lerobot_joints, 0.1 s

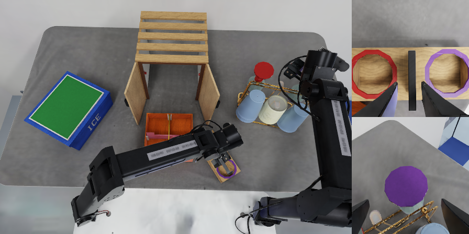R joints -8 87 85 -43 25 27, 406 -432 251, 55 -51 -66, -70 -72 -3, 83. L joints -66 121 104 -52 -4 -7, 205 -145 87, 17 -29 -94, -86 -51 0, 27. Camera 1 1 855, 40 0 -92, 2 -100 1
{"right_j1.pos": -7.6, "right_j2.pos": 87.1, "right_j3.pos": 85.1, "right_j4.pos": -42.7, "right_j5.pos": 24.5, "right_j6.pos": 26.9, "right_grip.pos": 92, "left_j1.pos": -66.0, "left_j2.pos": 121.2, "left_j3.pos": 104.0, "left_j4.pos": -51.8, "left_j5.pos": -3.6, "left_j6.pos": -6.7, "left_grip.pos": 30}

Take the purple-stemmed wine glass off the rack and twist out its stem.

{"right_j1.pos": -7.6, "right_j2.pos": 87.1, "right_j3.pos": 85.1, "right_j4.pos": -42.7, "right_j5.pos": 24.5, "right_j6.pos": 26.9, "right_grip.pos": 92, "left_j1.pos": -66.4, "left_j2.pos": 120.0, "left_j3.pos": 104.3, "left_j4.pos": -53.0, "left_j5.pos": -3.8, "left_j6.pos": -7.0, "left_grip.pos": 31}
